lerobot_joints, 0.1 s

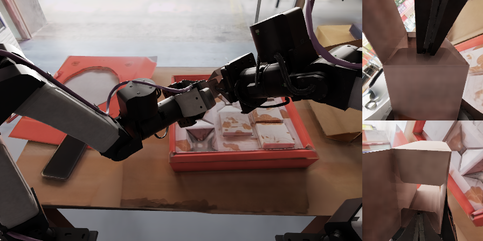R joints 41 66 53 -23 1 91, 273 -77 240, 62 52 -59, -45 -38 -81, 0. L joints -49 100 36 62 0 45, 305 -45 196, 65 -76 -3, -55 -45 -70, 43. Camera -152 -14 579, 69 4 -73, 3 -100 -3
{"right_j1.pos": 41.1, "right_j2.pos": 65.5, "right_j3.pos": 53.1, "right_j4.pos": -23.5, "right_j5.pos": 0.7, "right_j6.pos": 90.6, "right_grip.pos": 0, "left_j1.pos": -49.1, "left_j2.pos": 99.5, "left_j3.pos": 36.0, "left_j4.pos": 61.9, "left_j5.pos": 0.2, "left_j6.pos": 44.8, "left_grip.pos": 48}

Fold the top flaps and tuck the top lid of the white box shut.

{"right_j1.pos": 39.5, "right_j2.pos": 63.9, "right_j3.pos": 54.3, "right_j4.pos": -26.4, "right_j5.pos": -1.5, "right_j6.pos": 88.7, "right_grip.pos": 0, "left_j1.pos": -49.1, "left_j2.pos": 99.4, "left_j3.pos": 36.0, "left_j4.pos": 62.1, "left_j5.pos": 0.4, "left_j6.pos": 44.8, "left_grip.pos": 42}
